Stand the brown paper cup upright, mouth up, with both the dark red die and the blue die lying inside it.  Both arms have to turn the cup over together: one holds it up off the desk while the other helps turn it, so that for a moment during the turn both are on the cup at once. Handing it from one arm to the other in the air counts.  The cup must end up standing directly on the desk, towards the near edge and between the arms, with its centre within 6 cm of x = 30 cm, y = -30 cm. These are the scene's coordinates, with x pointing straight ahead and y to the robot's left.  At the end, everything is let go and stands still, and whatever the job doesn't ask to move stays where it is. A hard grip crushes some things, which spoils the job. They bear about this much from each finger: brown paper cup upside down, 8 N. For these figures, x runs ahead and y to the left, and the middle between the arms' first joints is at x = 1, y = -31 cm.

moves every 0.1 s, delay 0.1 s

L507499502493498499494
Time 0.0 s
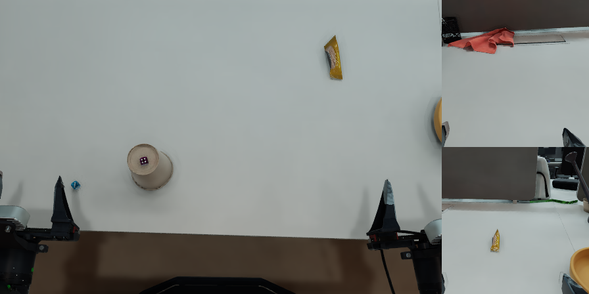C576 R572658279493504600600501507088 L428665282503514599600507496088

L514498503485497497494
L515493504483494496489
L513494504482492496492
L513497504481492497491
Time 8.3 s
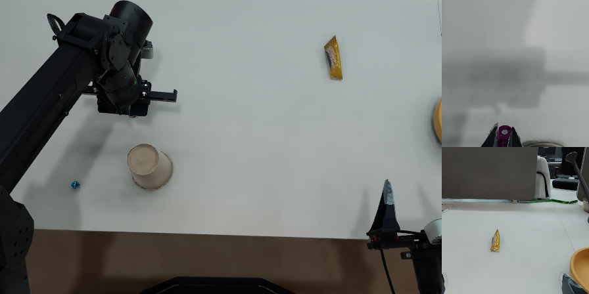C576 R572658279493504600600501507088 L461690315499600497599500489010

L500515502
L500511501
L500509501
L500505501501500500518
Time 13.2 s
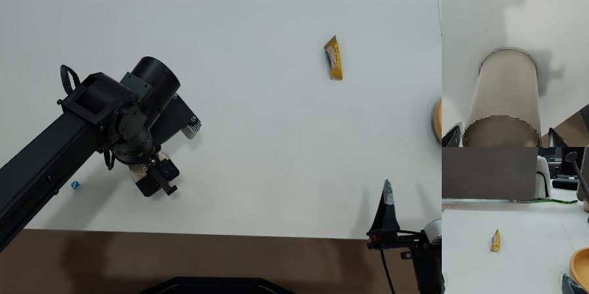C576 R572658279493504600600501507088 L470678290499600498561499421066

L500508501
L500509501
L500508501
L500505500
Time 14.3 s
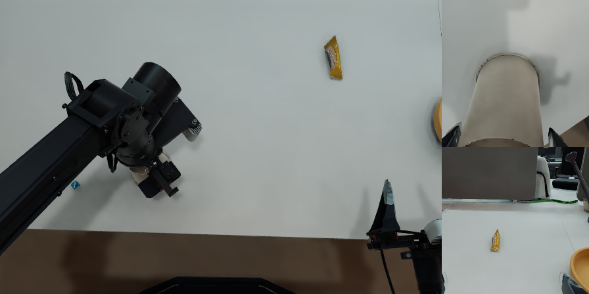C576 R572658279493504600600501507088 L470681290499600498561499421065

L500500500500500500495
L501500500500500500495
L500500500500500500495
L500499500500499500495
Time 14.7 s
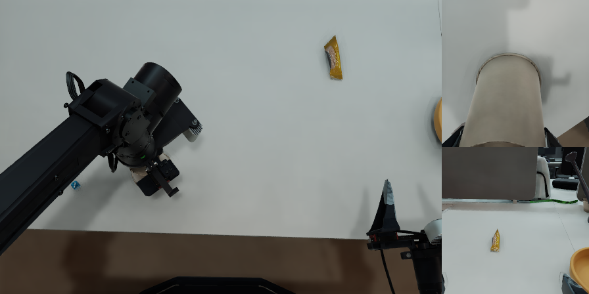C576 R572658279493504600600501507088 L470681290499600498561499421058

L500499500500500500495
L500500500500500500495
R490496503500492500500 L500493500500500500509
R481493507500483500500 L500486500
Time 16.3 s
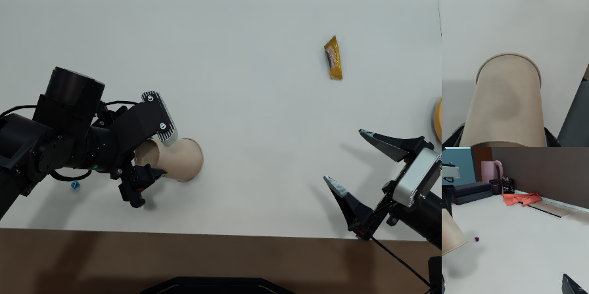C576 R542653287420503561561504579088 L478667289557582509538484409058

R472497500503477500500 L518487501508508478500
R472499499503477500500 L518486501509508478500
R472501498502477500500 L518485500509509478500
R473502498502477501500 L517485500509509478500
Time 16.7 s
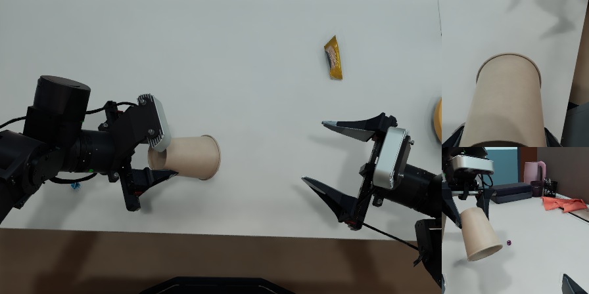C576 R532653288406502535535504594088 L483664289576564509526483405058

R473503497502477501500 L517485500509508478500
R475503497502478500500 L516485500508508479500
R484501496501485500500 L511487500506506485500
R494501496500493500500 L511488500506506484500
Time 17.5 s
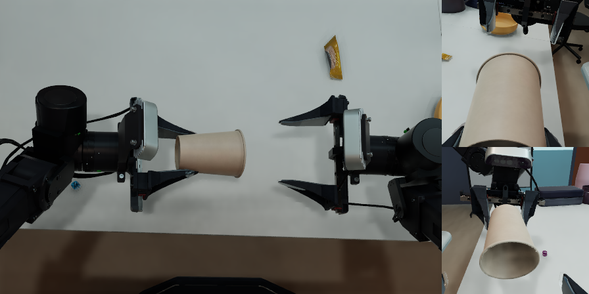C576 R521654288400501505505502600088 L493659289597525504506490401058

L506490499504504490500
L506491498504504491500
L507492497504505490500
L507492497505505489500
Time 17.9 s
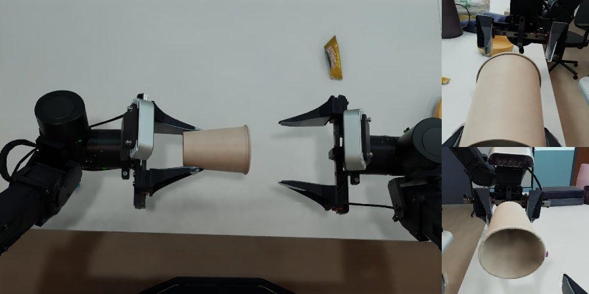C576 R521654287400501505505502600088 L495656289599512501502494400058

L506491497505505490500
L504492497504503493500
L502494497503502497500
L500497498
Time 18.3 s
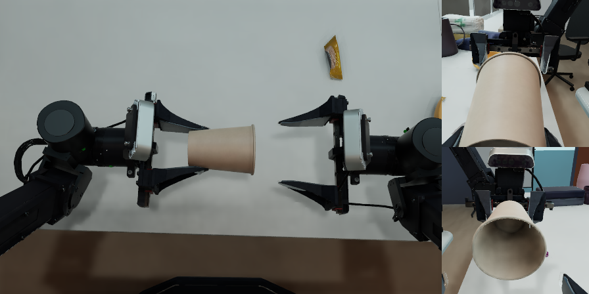C576 R521654287400501505505502600088 L497655289600502497497498400058

L500498498
L500498498
L500498498
L500498499
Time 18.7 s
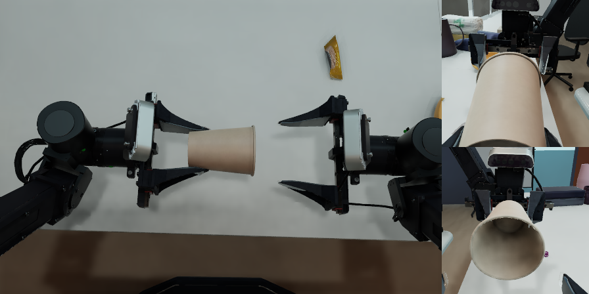C576 R521654287400501505505502600088 L497655289600502497497497400058

L500498499
hold
hold
hold
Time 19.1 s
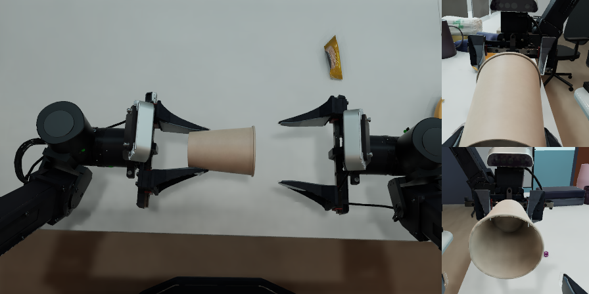C576 R521654287400501505505502600088 L497654289600502496496498400058

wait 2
R491501500
R483502501
R479502503
R482502504
R488501504
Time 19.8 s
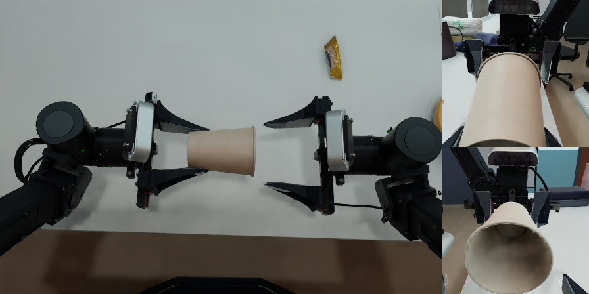C576 R515654287400500503503502600088 L497654289600502496496498400058

R491501504
R491501503
R491501503
R492501503
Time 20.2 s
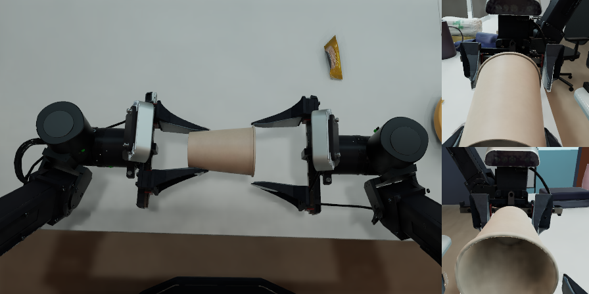C576 R511654287400500503503502600088 L497654289600502496496498400058

R496501503
R496502503500502500495
R494501503500502500495
R492500503500502500495
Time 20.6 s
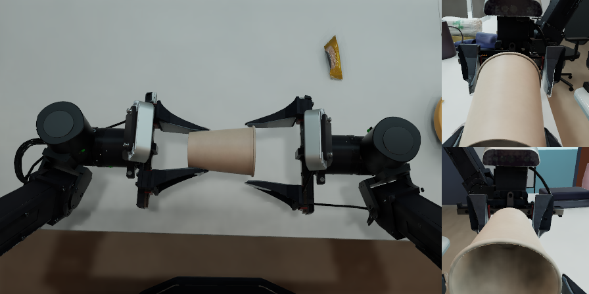C576 R509655287400501503503502600085 L497654289600502496496498400058

R495500503500501500495
R499501503500501500495
R500501502500501500495
R500500502500501500495
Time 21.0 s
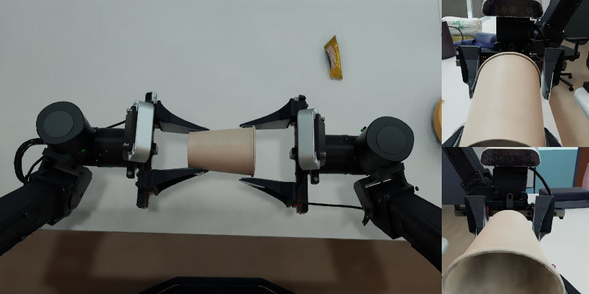C576 R507655287400501504504502600079 L497654289600502496496498400058

R500500502500501500495
R500501502500501500495
R500501502500501500495
R500500501500501500495
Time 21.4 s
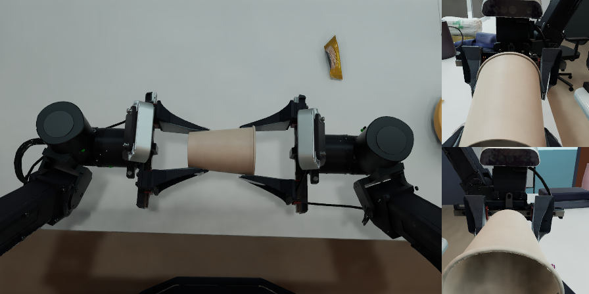C576 R507655288400501504504502600072 L497654289600502496496498400058

R500500500500501500495
R500500501500501500495
R501500500500501500495
R500500500500501500509
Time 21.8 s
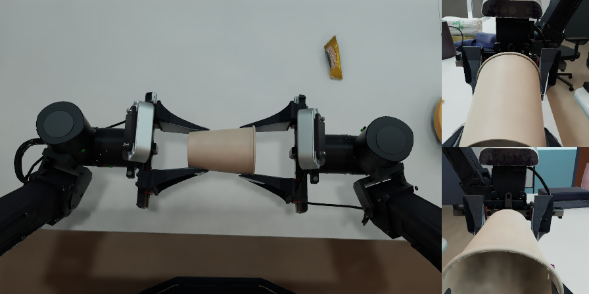C576 R507655288400501504504502600070 L497654289600502496496498400058

hold
hold
hold
hold
L500500501500500500519
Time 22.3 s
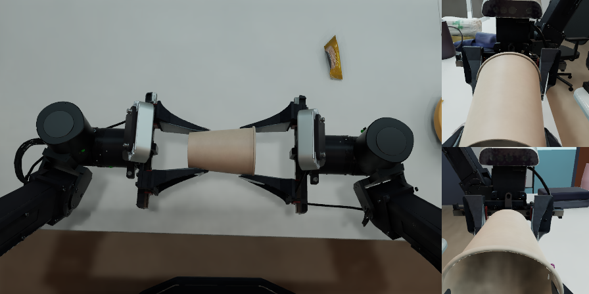C576 R507655288400501504504502600070 L497654288600502496496498400058

L500500501500500500519
L500500500500500500510
R500500497
R500499497
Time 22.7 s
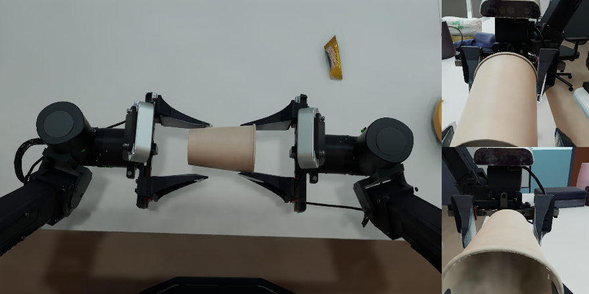C576 R507655289400501507507502600070 L497654288600502496496498400076

R500499498
hold
L488500501
L477500501
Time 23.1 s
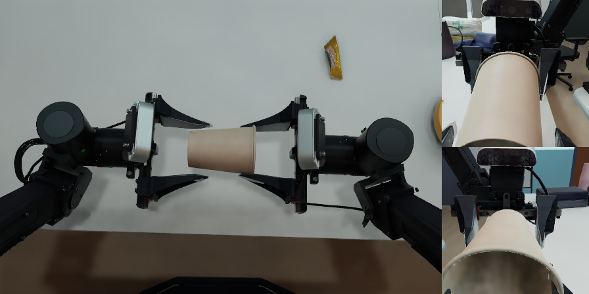C576 R507655288400501505505502600070 L496654288600502496496498400076

L473502502496496503500
L476503502493493507500
R500504500498502492500 L480507504490490510495
R499509501496504484500 L482511507488488512495
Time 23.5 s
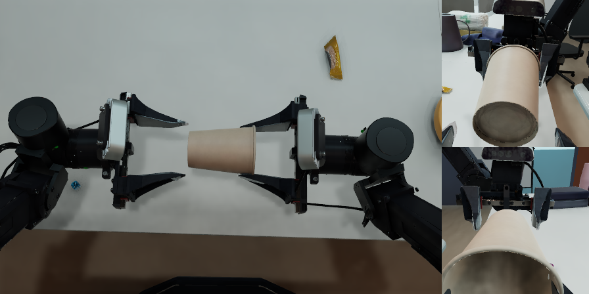C576 R507655288400502505505503600070 L487653289600506502502494400075

R499514501494506479500 L484514510488486514495
R499520500493507478500 L485515511488486514495
R500520499493506478500 L486516511488486514495
R500518500493506478500 L487516512488486514495
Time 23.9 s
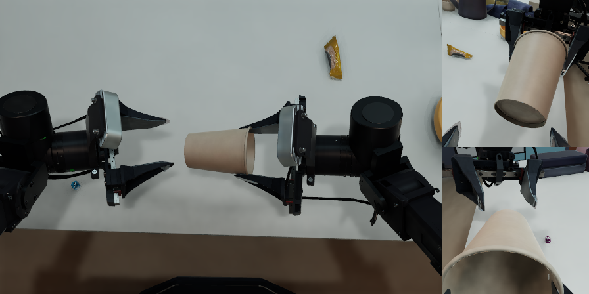C576 R506658288404526510513507599070 L482657293596524516521482404068

R500516500494506478500 L487515512488486513495
R500515499494506478500 L487515512488486513495
R500514499494506478500 L487514512487486513495
R500515499493506478500 L488514512487486513495
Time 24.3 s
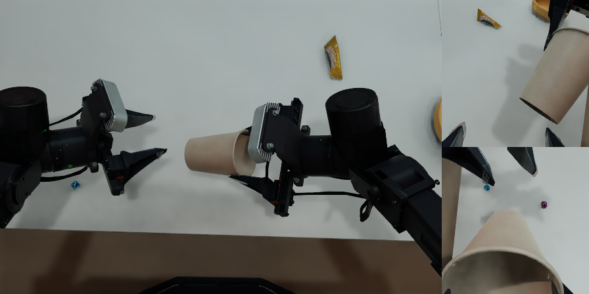C576 R505663288416552514522510597070 L477662298586542528541475412061

R500516500493507478500 L487514512487486513495
R500516499493507478500 L487516511487486514495
R499514499493507478500 L487516510487486514495
R500513499493507478500 L487516510487486513495
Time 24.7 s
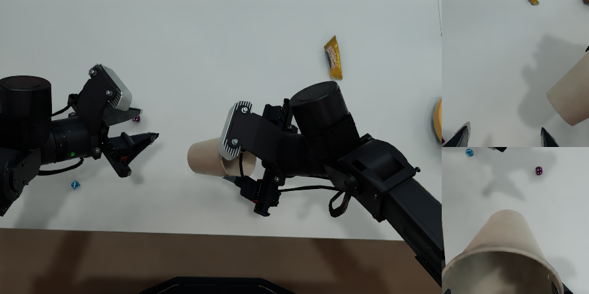C576 R504667288434573514531509595070 L472666303572560535560473425054

R500513499493507478500 L487516510487486513495
R500513499492508478500 L486516510487485513495
R500513498492508478500 L486515510487485513495
R501513498493508478500 L486515510487485514495
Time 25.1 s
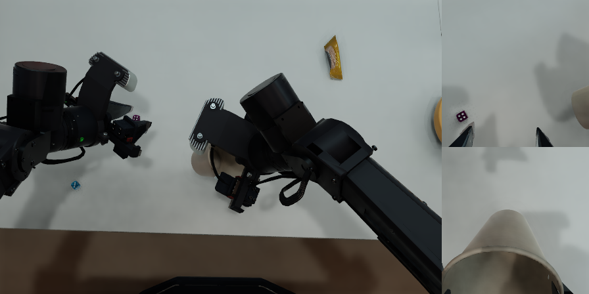C576 R502670289457589512540507591070 L468671308554576536576474440047

R502512498493507477500 L486516509487486514495
R503512498493507477500 L487517507487486514495
R504512497493507477500 L488519505487485513495
R505512496493507477500 L489520504487485513495
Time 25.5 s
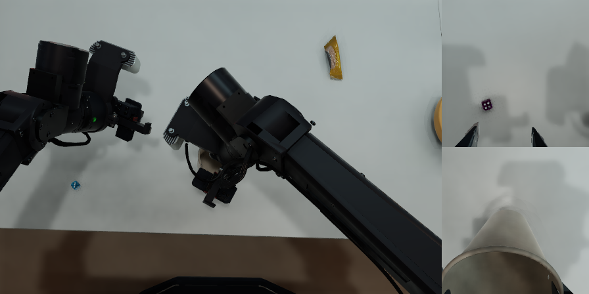C576 R501674289483598507548502588071 L464676313534588532589481458040

R505513496495506484500 L491519502488486513495
R506513496497504490500 L493517500490488512495
R504510498499502494500 L495514499491490510495
R503506500500501497500 L496509498494494506495
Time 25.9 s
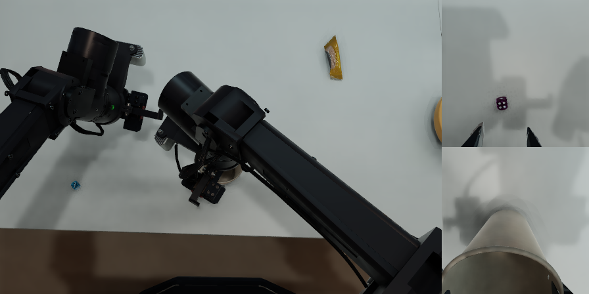C576 R501678288500600502553499585071 L462683315517596524596490474033

R503503499 L496507498495495505500
R503502499 L496508498495494506500
R503501500 L496510498494494507500
R502501500 L496510497494494507500
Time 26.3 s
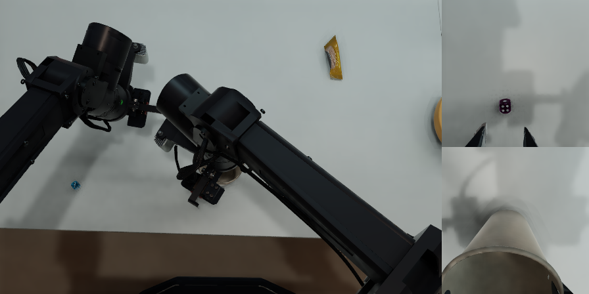C576 R501680288501600502553498585071 L462685315510597520598494481029

R502500500 L496509498494494507500
R502500500 L496506497496496505500
R502500499 L496504496497498503500
L496502497
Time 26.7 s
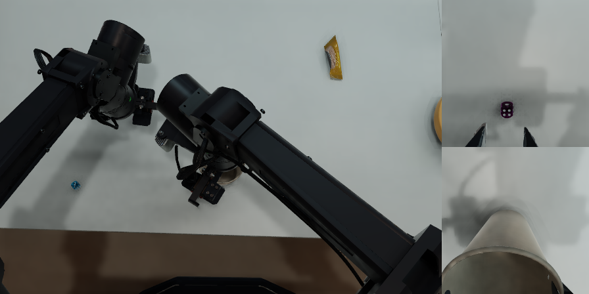C576 R501680288501600502553498585071 L461688315504599516599499486029

L497501497
L497501497
L496502497
L497502498
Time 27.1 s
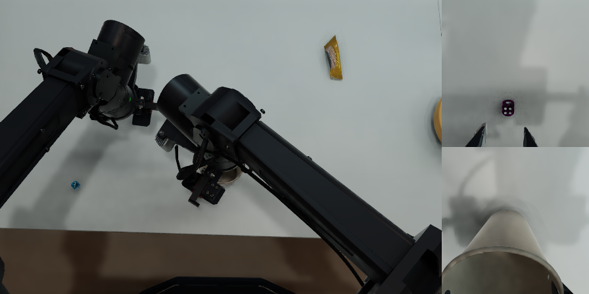C576 R502680288502600502553498585071 L461688315503599515599499486029

hold
hold
hold
hold
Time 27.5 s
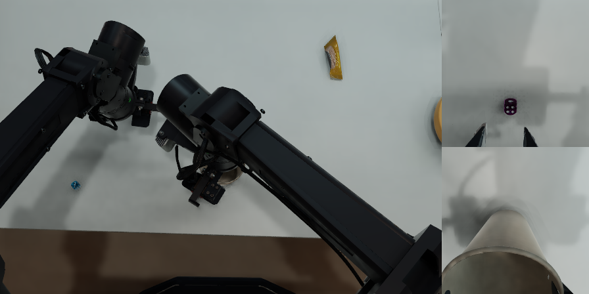C576 R502680288502600502553498585071 L461688314502599514599500486029

R500500500500500499517
R500500500500500499517
R499500500500500500510
R498500501
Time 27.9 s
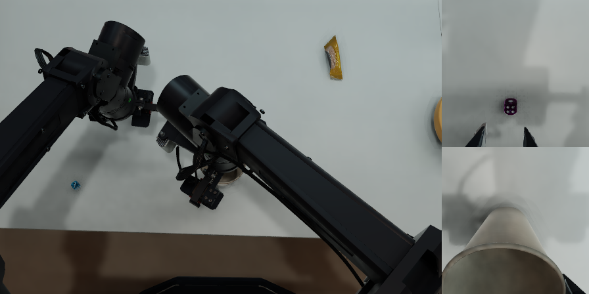C576 R502679288503600502553497585086 L461688314502599514599500486029

R498501501
R498501501
hold
R499494500 L502508500
R499489500 L502514501
R501488499 L503516501
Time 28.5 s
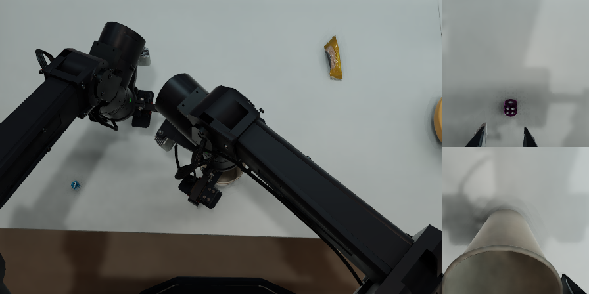C576 R501678288502600502553497585086 L461690314502599514599500487029

R502494498 L503509502
R502496498 L502506503
R501495498 L501507503
R501494499 L501509502
